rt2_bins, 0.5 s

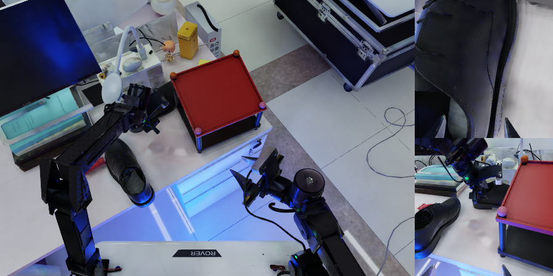R 246 -118 240, 59 77 -22, 78 -62 -10, 48. L 501 191 88, 55 5 -83, -62 -65 -44, 46. Camera -13 -40 908, 46 1 -89, 0 -100 -1

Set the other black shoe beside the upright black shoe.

0 128 128 128 128 128 128 120 141 130 107 127 129 130 127
